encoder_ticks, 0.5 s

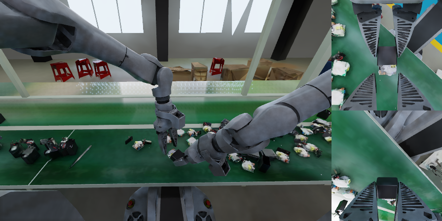R joints 36 -49 -156 -142 -78 4 33, 147 -46 63, 41 40 -82, -71 71 0, 57. L joints -27 17 132 -90 -40 5 -56, 198 2 76, -13 -12 -98, -70 72 1, 60. Base. Camera -236 22 570, 84 0 -55, 0 -100 0
2452,1488,276,428,1162,2094,2426,57,1743,2241,3545,1020,1597,2106,1414,60,0,0,2048

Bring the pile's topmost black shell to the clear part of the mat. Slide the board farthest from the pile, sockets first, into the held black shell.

2452,1488,276,428,1162,2094,2426,47,1746,2245,3547,1023,1606,2094,1412,36,0,0,2048
